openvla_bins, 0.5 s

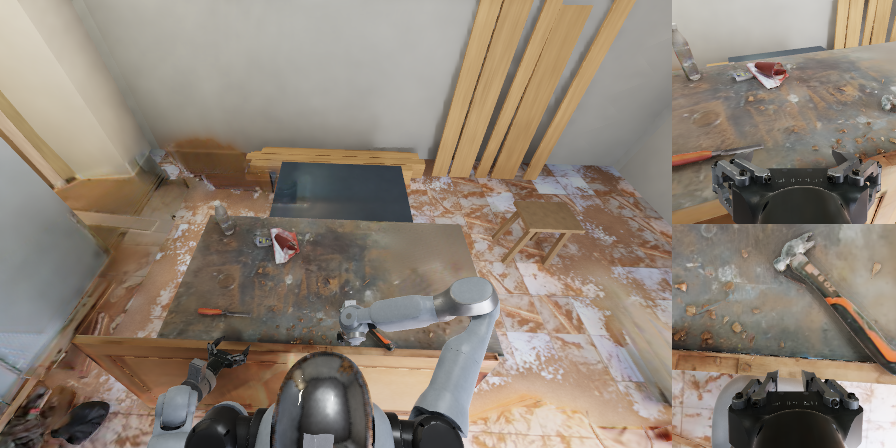R 48 471 1122, -2 59 81, 100 -1 3, 30. L -359 425 1046, 22 -23 95, 95 25 -16, 102. Camera 1251, 2 -66 -75

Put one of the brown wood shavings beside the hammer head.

95 138 136 114 135 135 56 128 128 128 128 128 128 255
